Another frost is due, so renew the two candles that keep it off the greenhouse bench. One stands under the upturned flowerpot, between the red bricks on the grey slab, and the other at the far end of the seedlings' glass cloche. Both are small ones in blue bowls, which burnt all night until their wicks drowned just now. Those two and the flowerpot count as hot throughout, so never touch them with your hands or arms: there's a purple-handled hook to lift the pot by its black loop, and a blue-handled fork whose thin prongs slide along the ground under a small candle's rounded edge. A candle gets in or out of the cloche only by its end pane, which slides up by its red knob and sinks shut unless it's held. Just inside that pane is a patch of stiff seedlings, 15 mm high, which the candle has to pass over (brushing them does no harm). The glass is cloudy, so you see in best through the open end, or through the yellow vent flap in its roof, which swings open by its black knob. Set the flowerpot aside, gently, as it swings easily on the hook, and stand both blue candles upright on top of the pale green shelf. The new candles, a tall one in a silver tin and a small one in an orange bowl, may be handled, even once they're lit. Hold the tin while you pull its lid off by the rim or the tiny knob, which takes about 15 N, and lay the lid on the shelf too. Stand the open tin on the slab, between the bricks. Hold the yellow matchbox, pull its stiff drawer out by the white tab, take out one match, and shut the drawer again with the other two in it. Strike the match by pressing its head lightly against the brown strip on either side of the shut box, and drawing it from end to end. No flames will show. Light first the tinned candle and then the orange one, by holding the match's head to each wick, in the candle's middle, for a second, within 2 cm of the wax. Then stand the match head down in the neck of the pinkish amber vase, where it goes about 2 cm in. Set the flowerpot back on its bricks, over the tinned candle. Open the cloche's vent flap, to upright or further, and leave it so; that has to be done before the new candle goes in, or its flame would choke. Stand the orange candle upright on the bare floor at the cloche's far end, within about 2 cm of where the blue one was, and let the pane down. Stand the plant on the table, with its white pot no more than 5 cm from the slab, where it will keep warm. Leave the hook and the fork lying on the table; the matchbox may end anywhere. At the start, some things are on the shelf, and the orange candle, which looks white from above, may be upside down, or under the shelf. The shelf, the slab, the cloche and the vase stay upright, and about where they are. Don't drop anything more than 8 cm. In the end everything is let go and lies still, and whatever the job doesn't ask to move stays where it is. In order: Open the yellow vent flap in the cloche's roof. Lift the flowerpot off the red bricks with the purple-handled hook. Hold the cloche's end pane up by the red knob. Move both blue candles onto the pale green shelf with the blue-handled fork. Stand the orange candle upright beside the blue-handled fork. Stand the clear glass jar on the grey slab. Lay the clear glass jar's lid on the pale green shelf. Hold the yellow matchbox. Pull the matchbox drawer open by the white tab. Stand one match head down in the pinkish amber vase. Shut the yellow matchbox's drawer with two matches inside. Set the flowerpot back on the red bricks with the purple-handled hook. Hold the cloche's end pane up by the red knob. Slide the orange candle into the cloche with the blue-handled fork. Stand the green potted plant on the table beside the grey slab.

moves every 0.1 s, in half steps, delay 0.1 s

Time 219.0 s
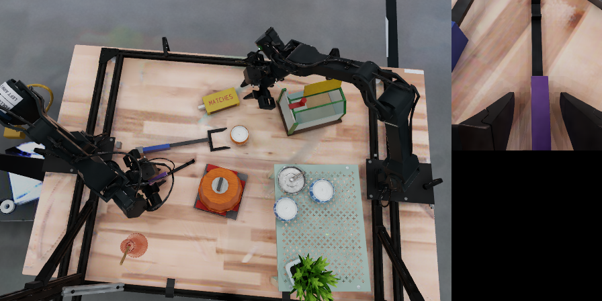C576 R513738355438578491517502401037 L449750289554580528546500411036

R512486490498514501500 L492482494
R514486489500514500500 L490480498
R517486489500516500500 L488476502500502500500
R520484486500516500500 L487472503498504501500
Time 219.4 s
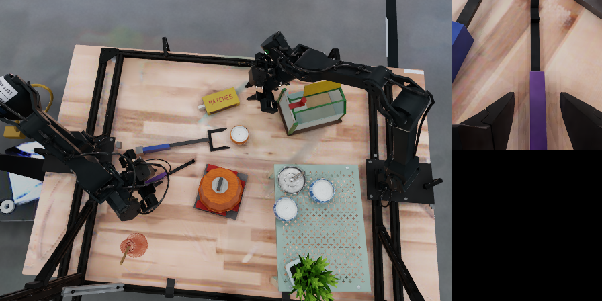C576 R516734352437578499505503400037 L446745288554580528545500411036

R520482486498518501500 L485474504500504503500
R517486489498514501500 L488478502
R517486489498514501500 L495486509501506502500
R518486488499516498500 L501492517500508500500
